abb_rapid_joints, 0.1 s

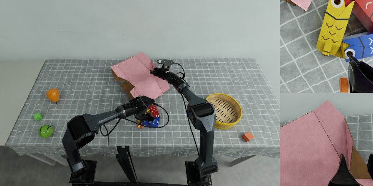R joints 16 123 -94 44 8 -26, 575 -95 147, 80 34 -50, 19 -93 -32, 31. L joints -54 105 -81 8 60 -32, 254 -6 91, 16 -6 -98, -44 -90 -1, 5. Camera -154 -21 939, 57 3 -82, 2 -100 -2
T_ROB_R: MoveAbsJ [16.0,122.7,-93.6,43.9,8.4,-26.0], vmax, fine, tool0;
T_ROB_R: g_MoveTo 30.8;
T_ROB_L: MoveAbsJ [-54.4,104.6,-81.1,8.2,60.4,-32.5], vmax, fine, tool0;
T_ROB_L: g_MoveTo 4.9;

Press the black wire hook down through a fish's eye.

T_ROB_R: g_MoveTo 31.1;
T_ROB_L: MoveAbsJ [-54.5,105.0,-80.3,8.8,59.1,-33.2], vmax, fine, tool0;
T_ROB_L: g_MoveTo 0.0;
